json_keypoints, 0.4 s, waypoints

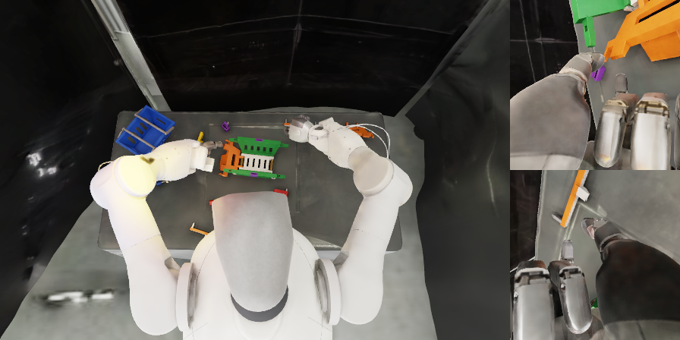R 603 -187 78, 62 -10 -78, -36 -92 -17, 25, tips -47 -76 198, -44 -109 197, -25 -77 96, -5 -80 91, 13 -87 82. L 533 139 84, 28 -75 -60, 10 64 -76, 26, tips -45 77 195, -44 112 195, -25 77 98, -4 79 93, 14 85 83. Camera 47 2 1210, 32 -1 -95, -3 -100 0
{"right": {"points": [529.1, -174.8, 171.7, 611.1, -166.5, 81.6, 594.7, -207.6, 74.2], "thumb": [-47.4, -76.5, 197.7], "index": [-44.3, -108.6, 197.0], "middle": [-25.5, -77.5, 96.4], "ring": [-5.3, -80.4, 90.8], "little": [12.9, -86.6, 81.5]}, "left": {"points": [498.7, 229.3, 155.0, 535.2, 153.8, 66.1, 530.4, 124.3, 101.0], "thumb": [-45.0, 77.5, 195.2], "index": [-43.6, 112.0, 195.0], "middle": [-25.3, 77.1, 98.0], "ring": [-4.1, 79.2, 93.2], "little": [14.4, 84.7, 82.5]}}

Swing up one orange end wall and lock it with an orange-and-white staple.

{"right": {"points": [534.4, -198.3, 126.3, 624.7, -187.4, 44.5, 610.3, -232.0, 36.5], "thumb": [-47.2, -77.0, 197.6], "index": [-44.1, -107.9, 196.8]}, "left": {"points": [498.9, 229.0, 155.2, 535.6, 154.6, 65.1, 530.5, 123.2, 102.2], "thumb": [-44.7, 78.1, 195.0], "index": [-43.3, 111.1, 194.7]}}
